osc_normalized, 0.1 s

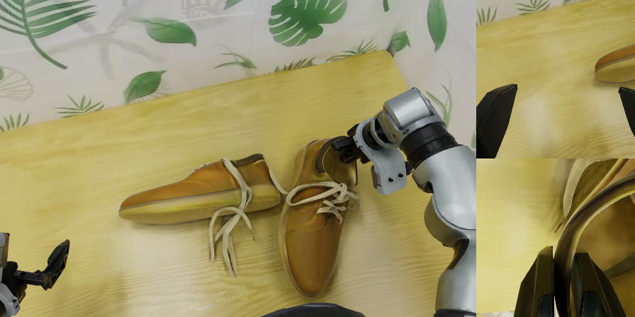R 356 -216 74, 15 16 -98, -19 97 13, 10. L 287 291 182, 76 -28 -59, -34 -94 0, 81. Camera 110 43 731, 40 -9 -91, -23 -97 0

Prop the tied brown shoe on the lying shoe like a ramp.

[0.005, -0.006, 0.000, -0.009, -0.011, -0.001, 1.00, 0.000, 0.000, 0.000, 0.000, 0.000, 0.000, -0.99]
